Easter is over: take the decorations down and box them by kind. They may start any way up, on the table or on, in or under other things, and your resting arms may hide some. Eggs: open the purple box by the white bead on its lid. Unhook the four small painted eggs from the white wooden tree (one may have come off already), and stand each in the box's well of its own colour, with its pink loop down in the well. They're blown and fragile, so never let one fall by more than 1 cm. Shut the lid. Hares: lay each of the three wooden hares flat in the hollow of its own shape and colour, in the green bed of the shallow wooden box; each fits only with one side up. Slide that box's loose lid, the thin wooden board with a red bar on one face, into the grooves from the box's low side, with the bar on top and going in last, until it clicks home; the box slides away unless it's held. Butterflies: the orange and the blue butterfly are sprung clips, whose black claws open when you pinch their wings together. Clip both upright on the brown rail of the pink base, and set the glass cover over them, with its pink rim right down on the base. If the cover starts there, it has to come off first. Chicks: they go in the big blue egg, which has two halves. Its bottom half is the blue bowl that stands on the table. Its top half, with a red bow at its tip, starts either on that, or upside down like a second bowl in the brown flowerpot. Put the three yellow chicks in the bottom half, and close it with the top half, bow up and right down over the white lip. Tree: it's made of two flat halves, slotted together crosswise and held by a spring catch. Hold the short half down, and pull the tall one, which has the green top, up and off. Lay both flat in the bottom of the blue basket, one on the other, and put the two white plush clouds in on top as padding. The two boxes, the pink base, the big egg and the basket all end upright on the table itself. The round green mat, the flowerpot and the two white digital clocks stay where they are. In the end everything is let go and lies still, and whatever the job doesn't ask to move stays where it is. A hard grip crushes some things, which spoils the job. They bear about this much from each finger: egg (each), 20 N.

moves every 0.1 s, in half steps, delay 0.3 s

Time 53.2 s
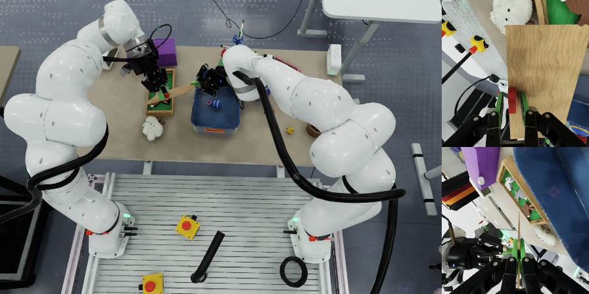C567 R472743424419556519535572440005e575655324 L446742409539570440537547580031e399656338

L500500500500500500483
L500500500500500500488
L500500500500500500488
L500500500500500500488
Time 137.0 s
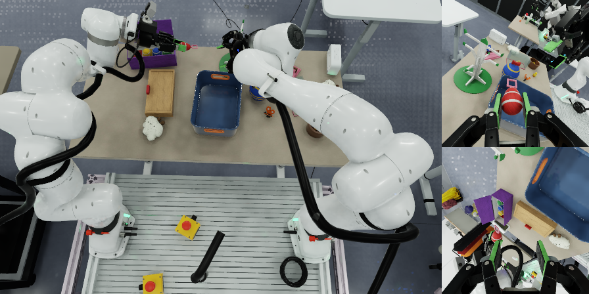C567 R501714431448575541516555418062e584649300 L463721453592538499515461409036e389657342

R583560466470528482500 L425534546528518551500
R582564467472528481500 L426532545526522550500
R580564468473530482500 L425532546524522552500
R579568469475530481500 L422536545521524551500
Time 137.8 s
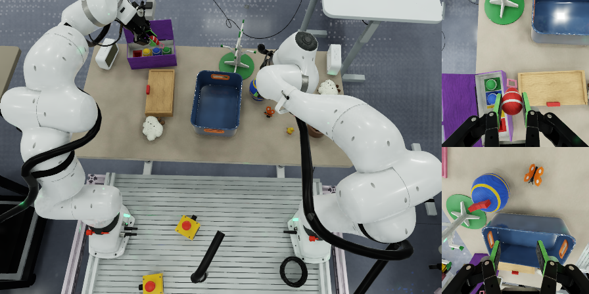C567 R537741416480596518485515402062e586648293 L430734471543590507495510401036e391661349

R546584489487522482500 L420554549508528553500
R527572496492516489500 L429566545503526549500
R513558501494510492500 L440570537501524546500
R503528505499504496500 L463564524500518534500
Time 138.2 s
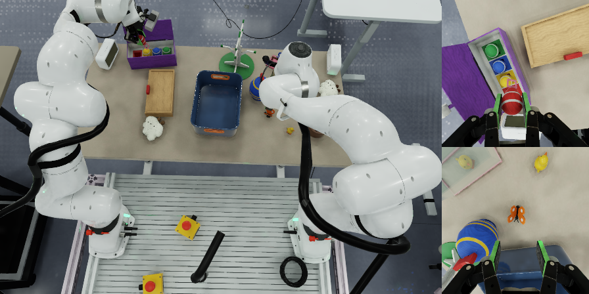C567 R550758410496600507467505406062e585648297 L414744481507599510469512406036e394667356

R501508504 L478552513500512524500
R498496504 L490522502501506512500
L494504502
L496496501
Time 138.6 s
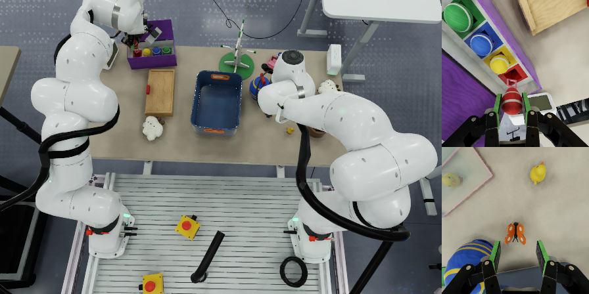C567 R553768409501600503461503408062e585649304 L404758487480597512452501412036e398674363

hold
L498502497
hold
hold
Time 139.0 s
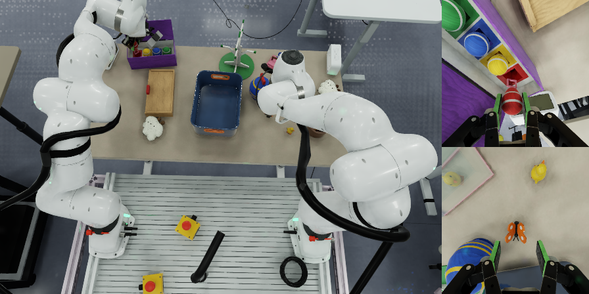C567 R553767409501600504461504408062e585649304 L403760488477597513451500413036e399674363

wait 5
L500512500
L502524499500496500500
L501532502
L502532503
L501528502
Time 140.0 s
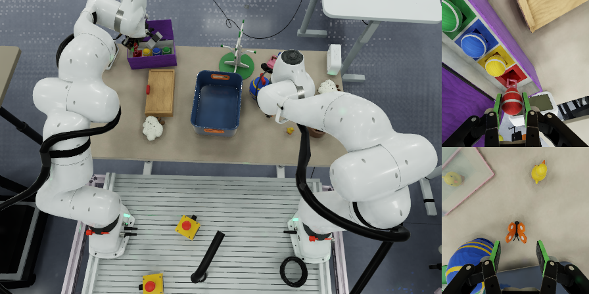C567 R553767410501600504461504408062e584649304 L403761487477597512451500413036e399674363

L501528502
L500530503
L500532503
L500518503
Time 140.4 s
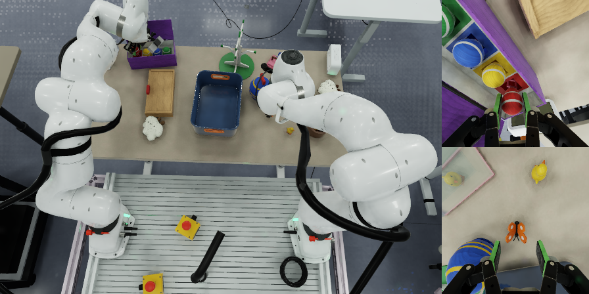C567 R553767410501600504461504408062e584649304 L403768487477597512452500412036e399676365

L500504503
hold
hold
hold
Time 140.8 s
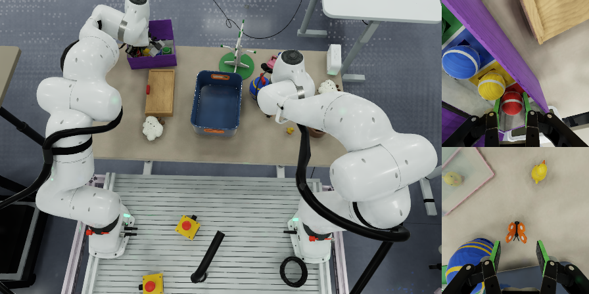C567 R553767410501600504461504408062e584649304 L403772487477597512452500412036e399677366

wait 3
R502520503496502501500 L500500500500500500508
R505540507491504501500 L500498500500500500508
R504548509494504502500 L504480499500500500506
R501538509 L509464496
R500524500 L511454492
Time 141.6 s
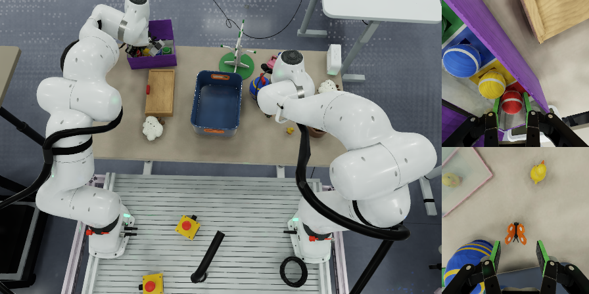C567 R553770409501600501460502408062e585649305 L403772487477597512452500412041e399677365

R499522498 L510460490
R500512500 L505482497
R500504500 L502496499
L502504499
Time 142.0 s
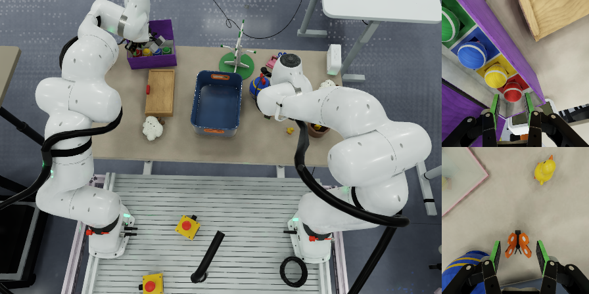C567 R554777411501600499459500409062e585650312 L405765486477596512453500412044e400675364

hold
hold
hold
hold
